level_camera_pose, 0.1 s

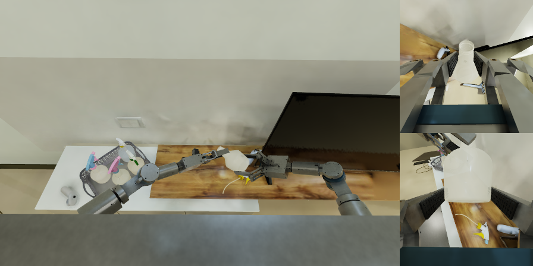R 181 788 397, -75 57 35, 42 0 91, 83. L 109 739 428, 84 29 45, 39 -91 -14, 35. Base. Camera 1040, 0 81 59, 100 0 0
R545697349425557535542500591083 L527685357584529545539409486035 B500500500

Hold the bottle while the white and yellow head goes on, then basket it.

R545697349425557535542500591093 L527685357584529545539409486029
